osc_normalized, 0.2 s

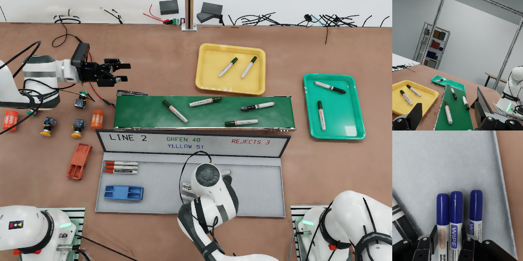R 132 -48 23, -2 0 -100, -96 29 2, 35. L 547 229 256, 0 -100 0, -94 0 35, 76. Camera 7 3 1092, 34 -3 -94, -1 -100 3

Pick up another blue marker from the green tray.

[-0.002, 0.000, 0.000, 0.000, 0.000, 0.000, 1.00, 0.000, 0.000, 0.000, 0.000, 0.000, 0.000, -0.71]
